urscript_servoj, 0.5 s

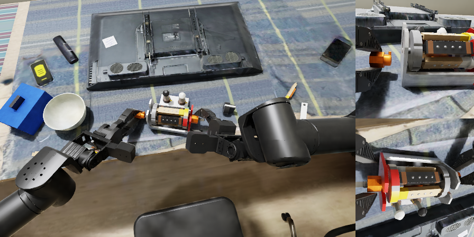R joints -65 -52 71 -141 -75 77 -33, 417 -82 59, 59 26 -76, 81 -28 53, 55. L joints -45 72 -69 -126 -14 20 -16, 492 134 40, 69 -51 -51, -50 17 -85, 29. Camera 184 30 691, 38 -7 -92, -17 -98 0
servoj([-1.1344, -0.9056, 1.2431, -2.4555, -1.3138, 1.3368, -0.5674]) # right
rq_move(126) # right
servoj([-0.7874, 1.2482, -1.2084, -2.1921, -0.2516, 0.3529, -0.2861]) # left
rq_move(186) # left

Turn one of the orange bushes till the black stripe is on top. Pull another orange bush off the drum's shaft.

servoj([-1.2995, -0.9327, 1.2090, -2.0996, -1.3037, 1.2388, 0.1969]) # right
rq_move(121) # right
servoj([-1.0271, 0.9892, -1.1070, -1.9454, -0.1040, 0.4319, -1.0895]) # left
rq_move(255) # left
